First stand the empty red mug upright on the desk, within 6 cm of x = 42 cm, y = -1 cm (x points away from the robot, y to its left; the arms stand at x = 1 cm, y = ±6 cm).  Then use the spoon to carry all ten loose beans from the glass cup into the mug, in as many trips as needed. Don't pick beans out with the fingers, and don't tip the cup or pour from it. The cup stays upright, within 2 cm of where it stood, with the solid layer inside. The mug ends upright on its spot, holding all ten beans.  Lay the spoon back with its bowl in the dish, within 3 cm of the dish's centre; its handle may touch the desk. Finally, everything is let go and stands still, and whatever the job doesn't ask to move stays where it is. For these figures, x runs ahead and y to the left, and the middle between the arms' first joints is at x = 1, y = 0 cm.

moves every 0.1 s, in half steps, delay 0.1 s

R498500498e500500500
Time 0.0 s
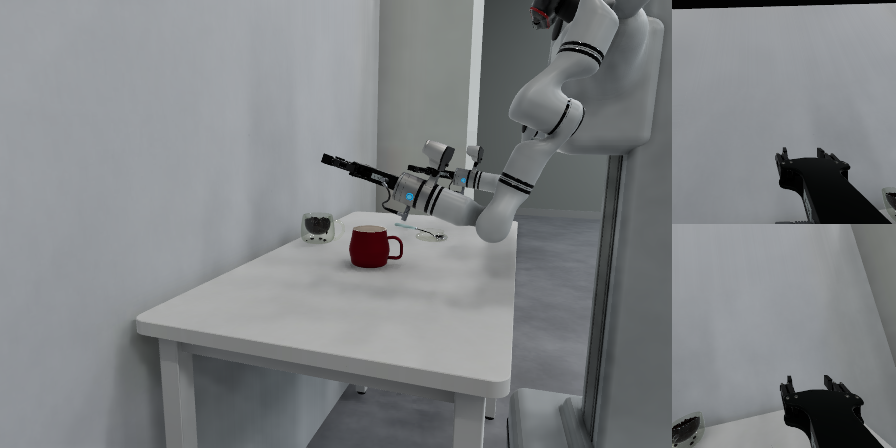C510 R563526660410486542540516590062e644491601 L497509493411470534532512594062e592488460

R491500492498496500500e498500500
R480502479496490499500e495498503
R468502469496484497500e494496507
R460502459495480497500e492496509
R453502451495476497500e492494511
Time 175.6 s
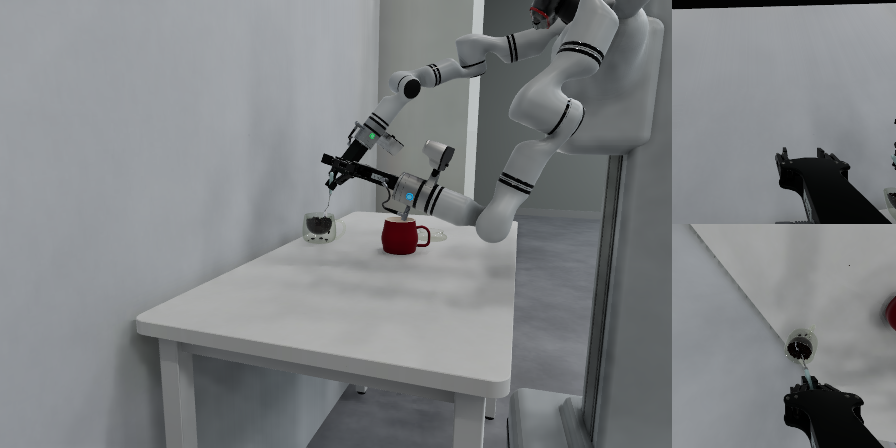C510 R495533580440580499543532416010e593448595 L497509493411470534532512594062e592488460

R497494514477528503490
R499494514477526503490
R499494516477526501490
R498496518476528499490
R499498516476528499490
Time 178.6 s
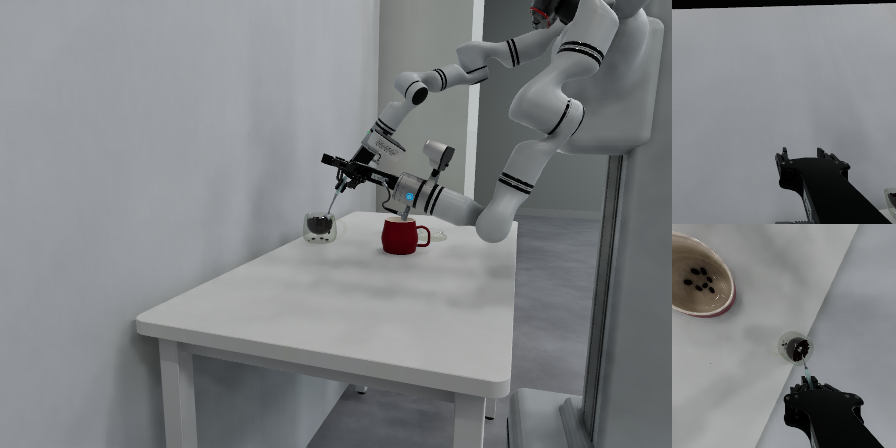C510 R502537590443579524418444490010e594453593 L497509493411470534532512594062e592488460

R512510484494530507490
R508506491494524507490
R506502491495518505490
R504494503497510504490
R500488508498504502490
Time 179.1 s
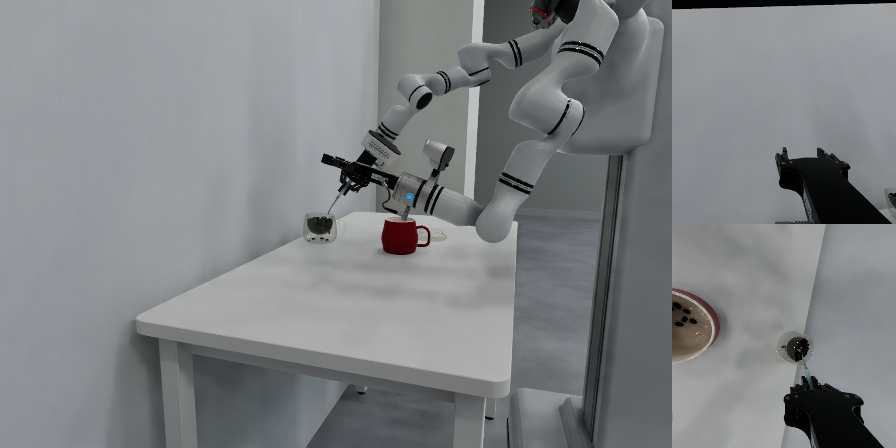C510 R504537588445577531421439510010e593454589 L497509493411470534532512594062e592488460

R501480525500496502490
R501476533500490502490
R502482539502486500490
R503486535502484500490
R503490525500486500490
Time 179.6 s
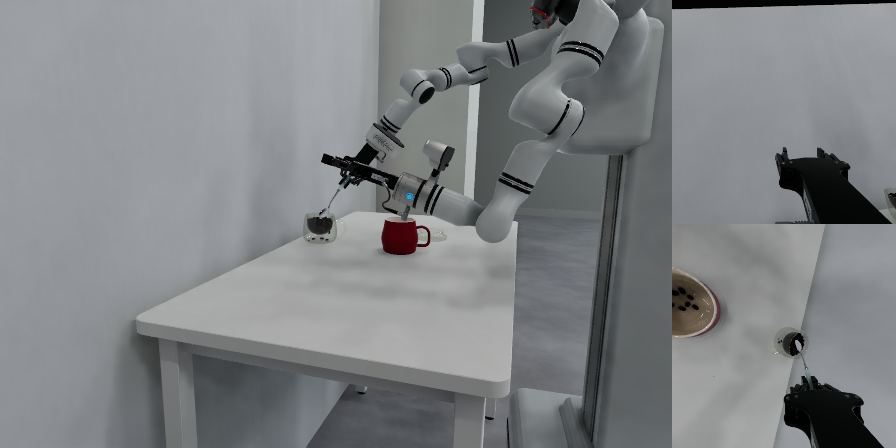C510 R505533593441577525421439502010e595452599 L497509493411470534532512594062e592488460

R503492523500488500490
R501496515500494502490
R501496515500488502490
R501492515500476500490
R500492518500482500490
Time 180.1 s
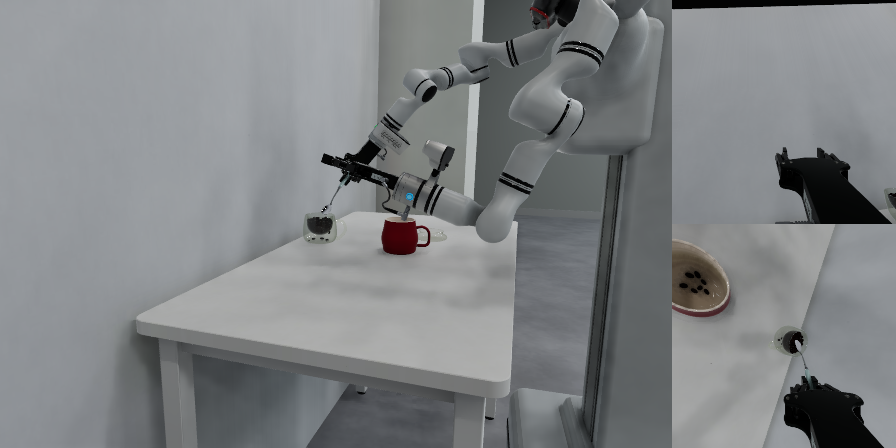C510 R505531596438577515422439490010e599450608 L497509493411470534532512594062e592488460

R500494512500490502490
R500498498500494500490
hold
hold
hold
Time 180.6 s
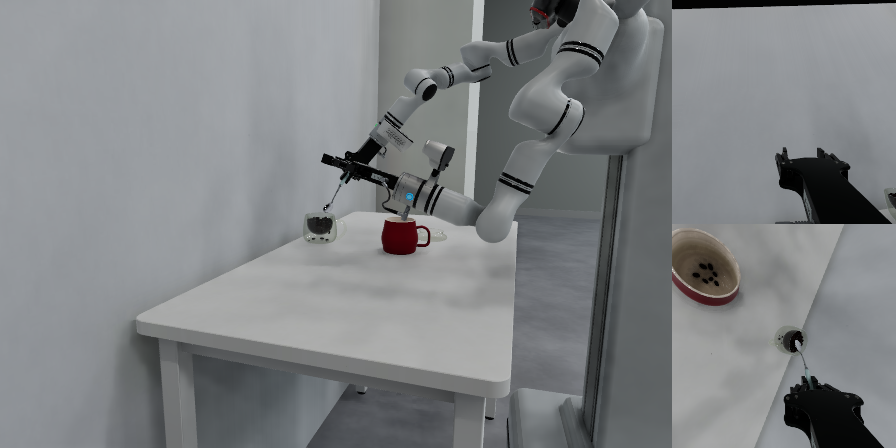C510 R505530597437576512423438486010e601449612 L497509493411470534532512594062e592488460

hold
R494504509500496500490
R488506516500490502490
R479512522500484502490
R472516525500480502490
R467516522498480502490
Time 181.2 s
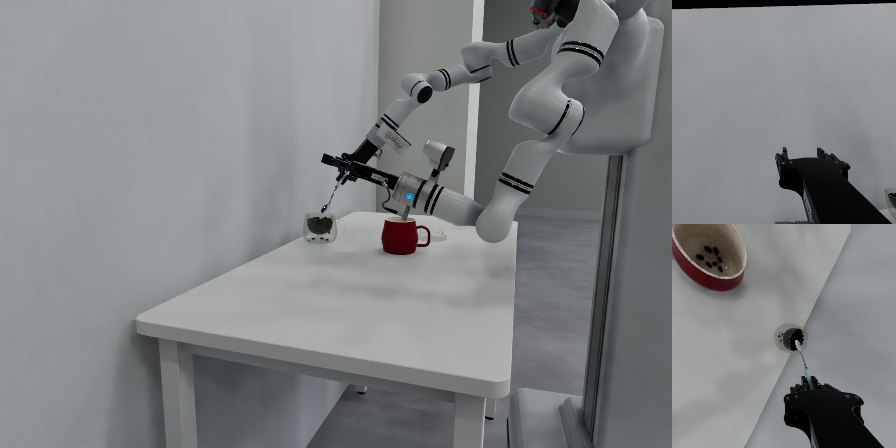C510 R500532602435576506426438475010e601450611 L497509493411470534532512594062e592488460

R467518513496480501490
R470514506493490503490
R478516499492498500490
R486514497498500502490
R493510494499504506490
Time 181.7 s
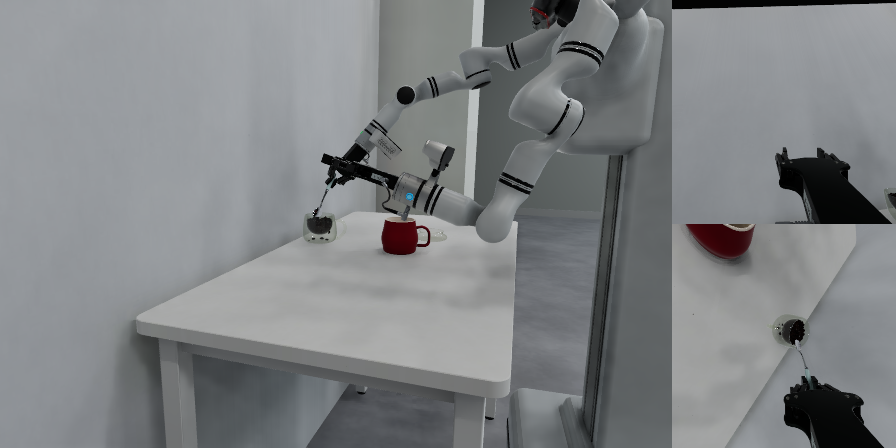C510 R494535607434575499429437468010e599454605 L497509493411470534532512594062e592488460

R495506495
R498502500502502502490
R500500488498502500490
R500498480498496498490
R505502478497496495490
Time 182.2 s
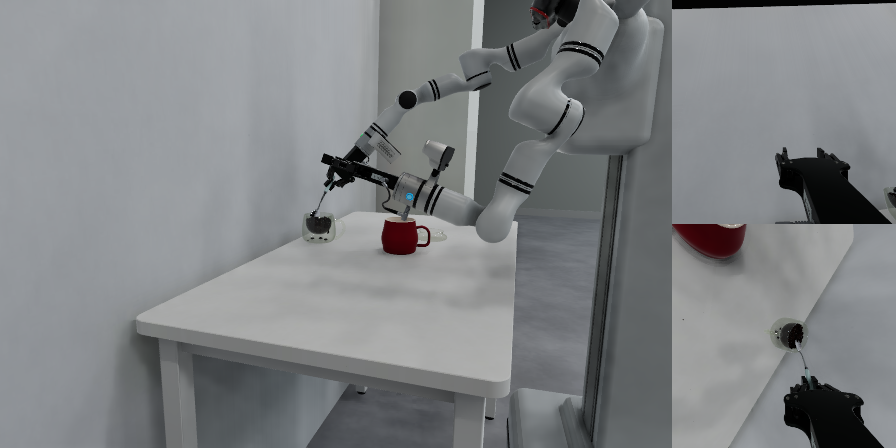C510 R493536605433574499430436468010e599455604 L497509493411470534532512594062e592488460

R506504473497498495490
R506510471
R506510473
R505510478
R501508486
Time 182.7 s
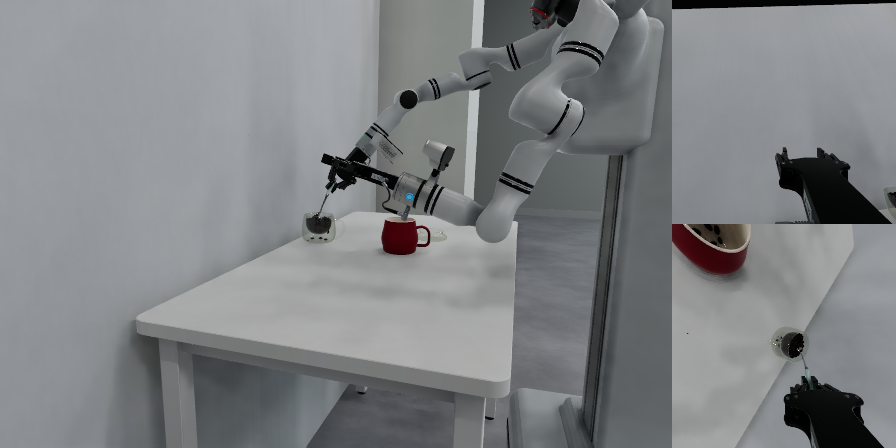C510 R495538599434575498429437468010e598455604 L497509493411470534532512594062e592488460

R500506492
R502506492
R501508496
R500508498
R503508496
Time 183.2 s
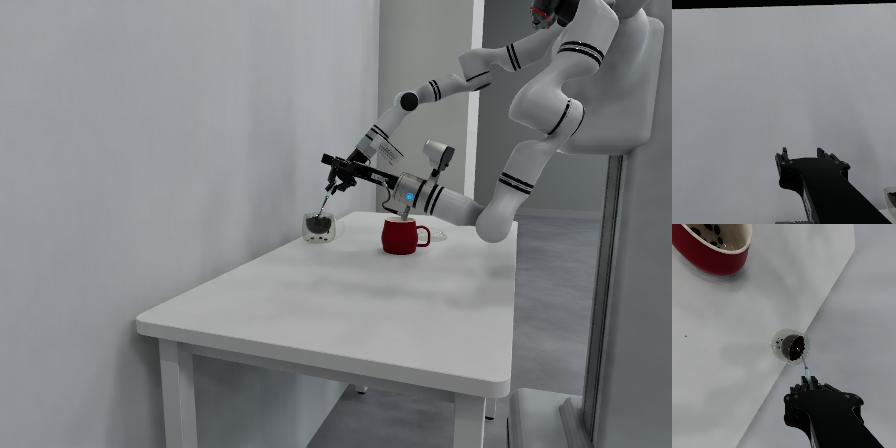C510 R494539598434575498429437468010e598456603 L497509493411470534532512594062e592488460

R504506493
R504506489
R505504485
R505506485
R505506487498498500490
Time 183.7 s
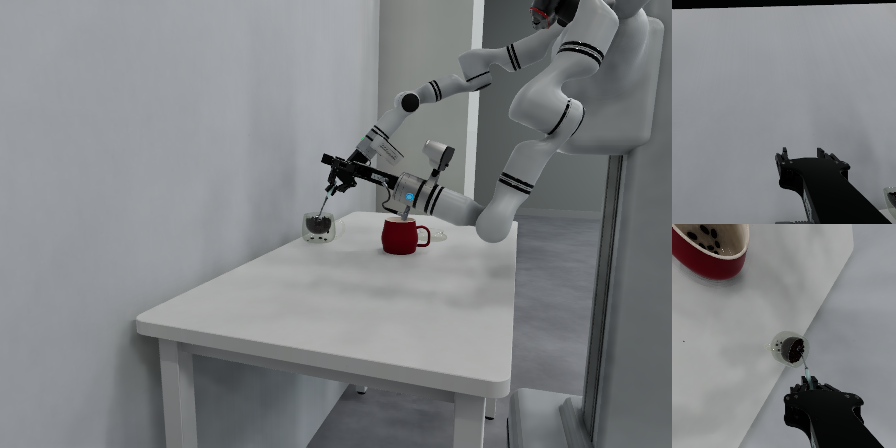C510 R495539596434575498429437469010e598456603 L497509493411470534532512594062e592488460

R506506489496500499490
R509508494492504498490
R510510502490506500490
R509512506488508500490
R509510506486510499490
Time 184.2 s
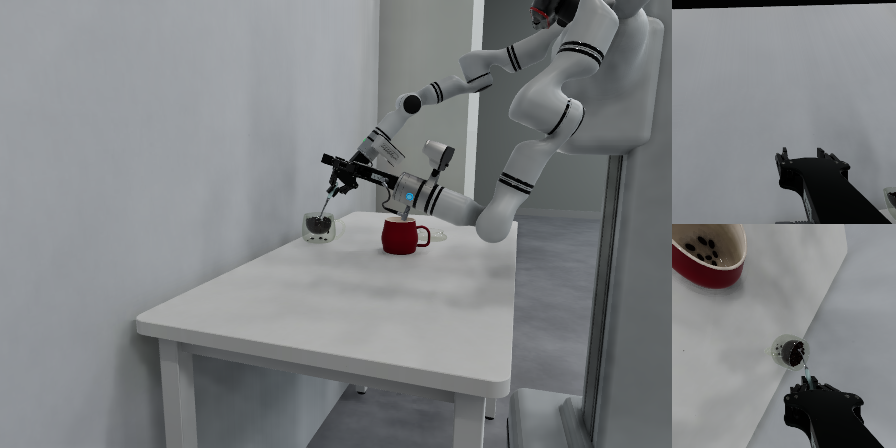C510 R496540595433574495429434475010e600457604 L497509493411470534532512594062e592488460

R509510504486510499490
R509510504486510499490
R509508504486512499490
R509508504486514499490
R509506504486512499490
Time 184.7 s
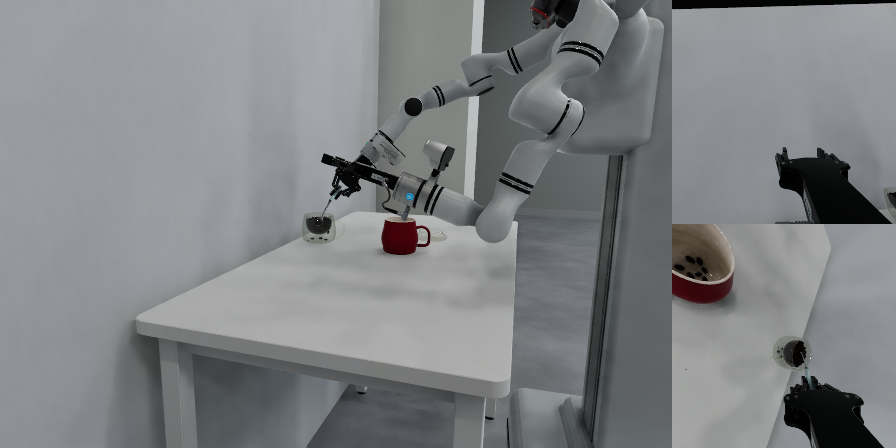C510 R498542596433574492426433492010e602459607 L497509493411470534532512594062e592488460

R510506502486514499490
R512506500486518499490
R513504499489516502490
R513502499491516502490
R513500499493518503490
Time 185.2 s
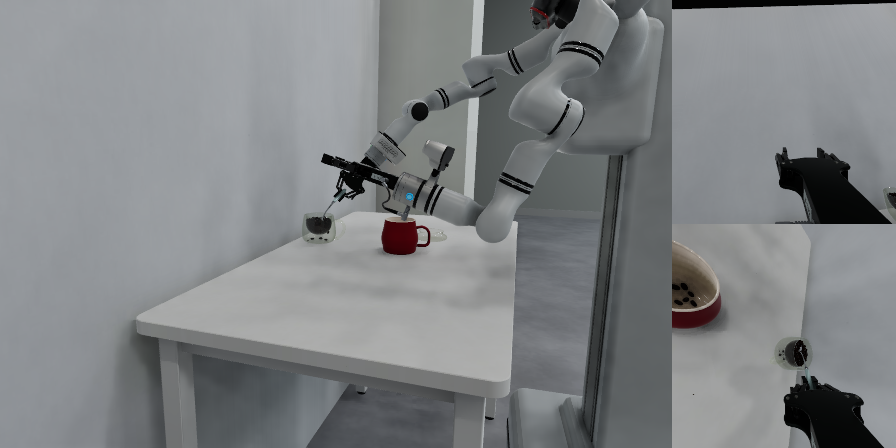C510 R501544596432573494427433514010e604459610 L497509493411470534532512594062e592488460

R513500497493518503490
R514500501493516503490
R514498503493518503490
R514496509495516503490
R517494508495512503490
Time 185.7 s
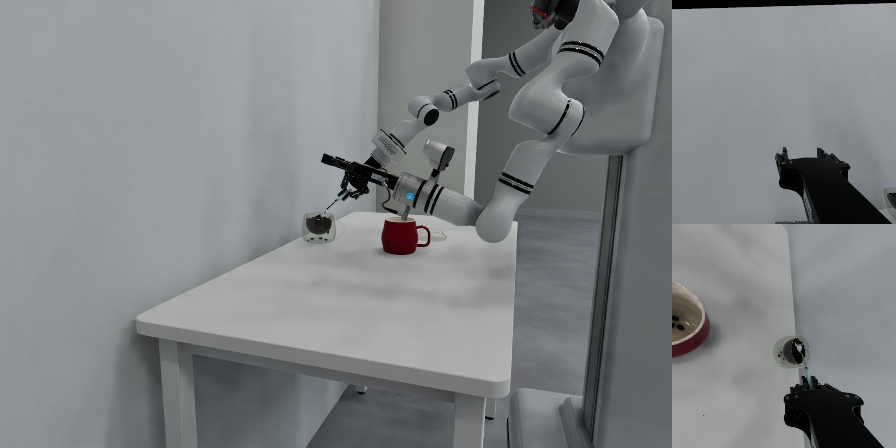C510 R504542596429571501433433531010e608461613 L497509493411470534532512594062e592488460

R519494514496508501490
R519492518
R514492519498504500490
R508494512
R507496508
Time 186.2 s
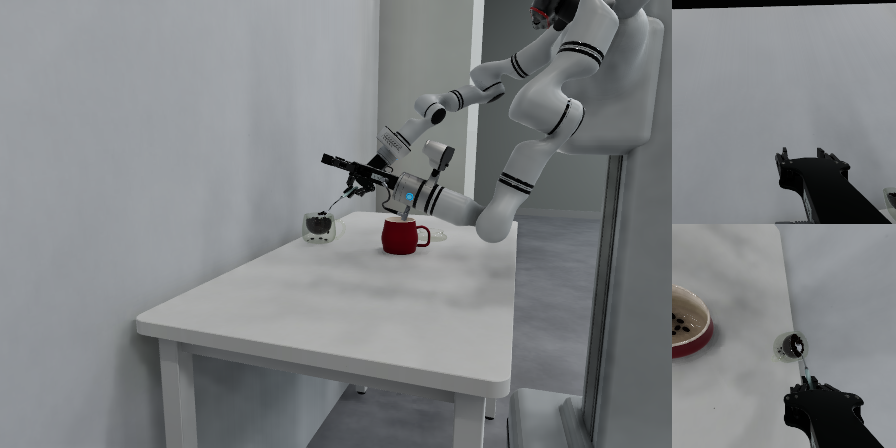C510 R508541599429571502434433535010e612463617 L497509493411470534532512594062e592488460

R509496508
R510494510
R508496510
R507496508
R505496505
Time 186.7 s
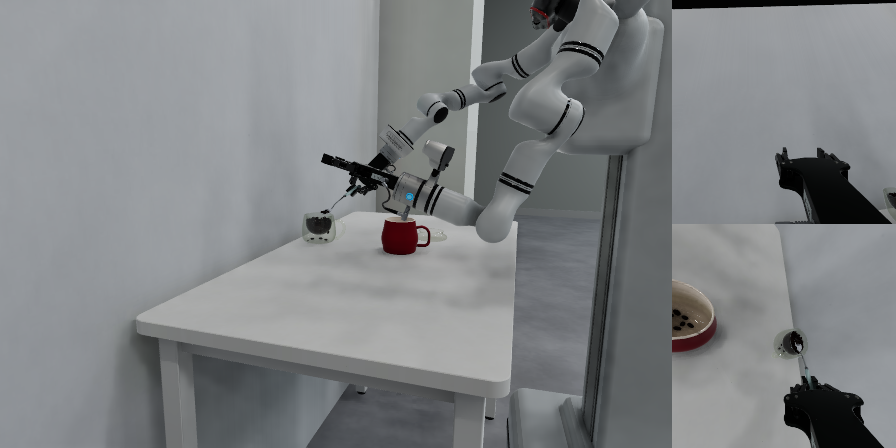C510 R510540601429571502434433535010e614462619 L497509493411470534532512594062e592488460

R504498503
hold
hold
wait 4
R494500499
R490502498
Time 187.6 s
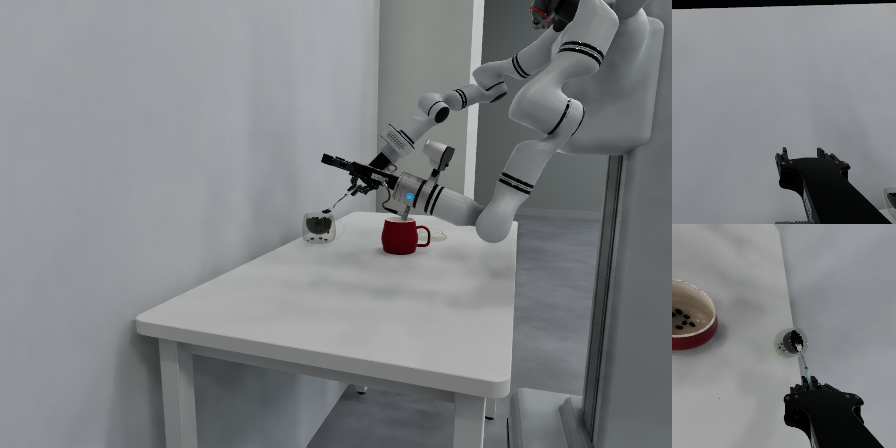C510 R510540602429571502435433536010e614462619 L497509493411470534532512594062e592488460

R483504494
R480506490
R474508488
R470508488
R472508486
